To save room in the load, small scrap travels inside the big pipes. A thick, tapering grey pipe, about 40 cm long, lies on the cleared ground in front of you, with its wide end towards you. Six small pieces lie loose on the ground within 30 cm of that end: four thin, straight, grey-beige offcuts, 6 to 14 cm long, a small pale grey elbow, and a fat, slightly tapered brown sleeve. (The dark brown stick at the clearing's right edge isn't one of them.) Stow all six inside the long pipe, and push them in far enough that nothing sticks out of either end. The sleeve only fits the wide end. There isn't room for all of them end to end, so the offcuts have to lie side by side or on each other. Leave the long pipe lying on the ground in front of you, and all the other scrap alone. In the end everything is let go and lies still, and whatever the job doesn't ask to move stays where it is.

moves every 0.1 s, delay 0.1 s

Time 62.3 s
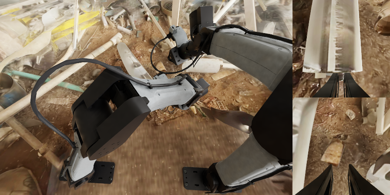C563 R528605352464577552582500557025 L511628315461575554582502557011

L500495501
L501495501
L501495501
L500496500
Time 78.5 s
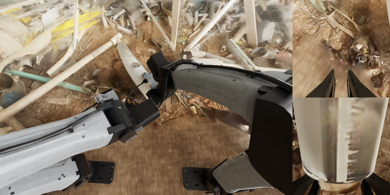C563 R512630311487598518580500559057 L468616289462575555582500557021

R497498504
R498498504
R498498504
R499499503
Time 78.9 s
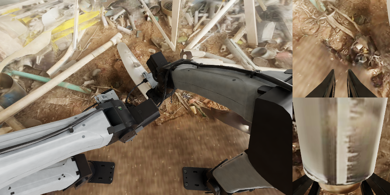C563 R511630311486597518581500559057 L468616289462575555582500557021

hold
hold
hold
R500500499500499500514
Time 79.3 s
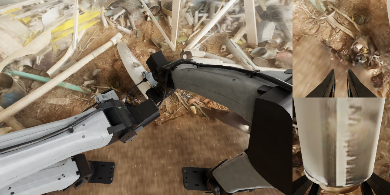C563 R511630312486597519581500559057 L468616289462575555582500557021

R501500499500499500507
R501500499500499500505
R501501498
R501501498
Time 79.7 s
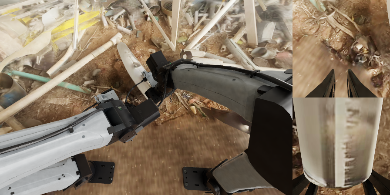C563 R511630313486597520581500558065 L468616289462575555582500557021

R501501498
R501501498
R504501494502499502500
R506501490506499505500
R506500489512499509500
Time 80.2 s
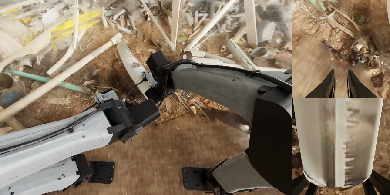C563 R511630312485597521581500559065 L468616289462575555582500557021

R507498489515500512500
R505495493518500514500
R505495497520501515500
R504495499521501515500
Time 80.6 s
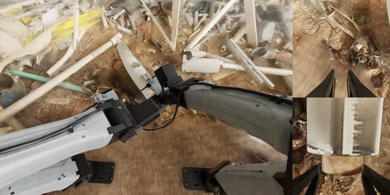C563 R513631308474590535580500560065 L468616289462575555582500557021

R503495500521501516500
R502493501522501516500
R502492502522501517500
R502490502523501517500
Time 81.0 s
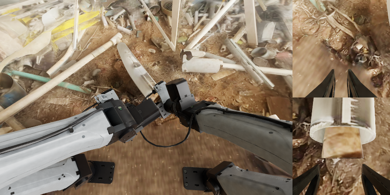C563 R514632306462577551580500560065 L468616289462575555582500557021

R502488502524501518500
R502486502524501518500
R501485503524501519500
R500487504518501514500
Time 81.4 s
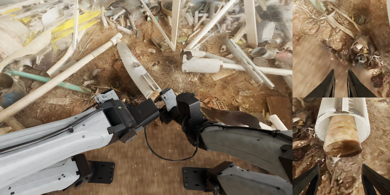C563 R515633305451559565580499560065 L468616289462575555582500557021

R499485504512501510500
R499481505509501508500
R501488502504502506500
R504497498500502503500
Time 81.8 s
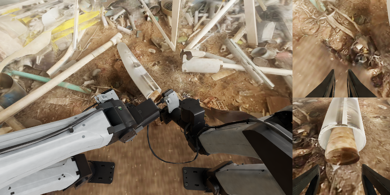C563 R514629307446545571579497561065 L468616289462575555582500557021

R505503496497502502500
R505505495497502501500
R503504496
R502502498
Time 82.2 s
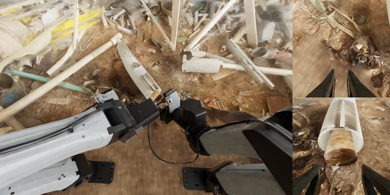C563 R515629306446544572580499560065 L468616289462575555582500557021

hold
hold
hold
R494501508500500500470
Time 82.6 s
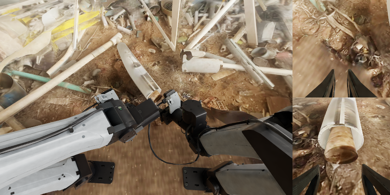C563 R515630306446544572580500560065 L468616289462575555582500557021

R489503516500500500470
R484503523500500500484
R483503525
R484501520
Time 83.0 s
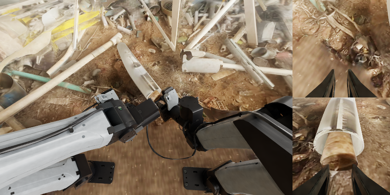C563 R513630310446544572580501560035 L468616289462575555582500557021

R489503513
R491504512
R492505511
R490504513
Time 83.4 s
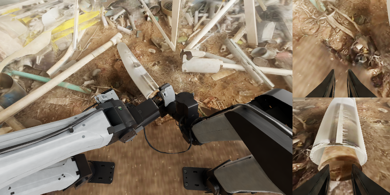C563 R510630314446543572580501560035 L468616289462575555582500557021

R490504512
R490504511
R490505510
R492507508
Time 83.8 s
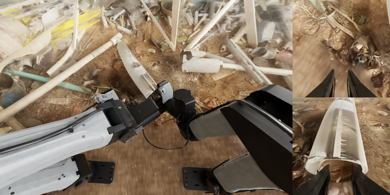C563 R509629317446542573580501559035 L468616289462575555582500557021

R493508505
R493507504
R494506504
R494506504
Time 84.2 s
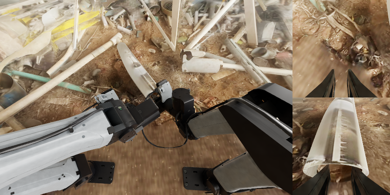C563 R508629318446543573581501559034 L468616289462575555582500557021

R494506504
R495505503
R496504503
R497503502
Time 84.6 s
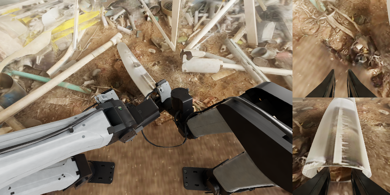C563 R507630318446543572581501559034 L468616289462575555582500557021

R498502501
R498502501
hold
hold
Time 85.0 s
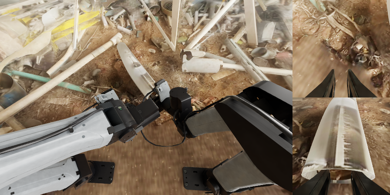C563 R507631319447544572580501559034 L468616289462575555582500557021

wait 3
R506494492
R512490484
R518485476
R521482472
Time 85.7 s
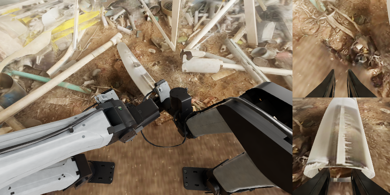C563 R507630317447544572580501559034 L468616289462575555582500557021

R520485474
R518492477
R520494474497500498500
R521491470497499497500
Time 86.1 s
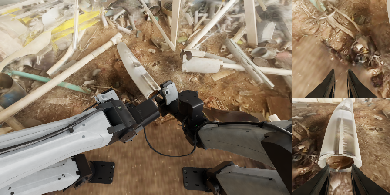C563 R512622312446541574581500559034 L468616289462575555582500557021

R517494476497499498500
R511503483496499497500
R507517487494499496500
R506519488494499497500
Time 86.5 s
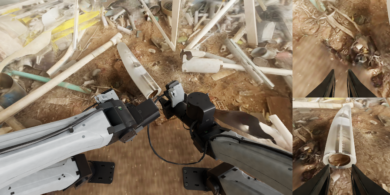C563 R515616308446540574581500559034 L468616289462575555582500557021

R506513491496499498500
R505511491497499498500
R504509493
R502504495
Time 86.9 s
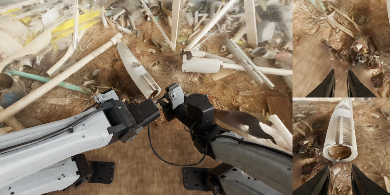C563 R516619306447544572581500559034 L468616289462575555582500557021

R501499499
R501496500
R500496501
R500497501
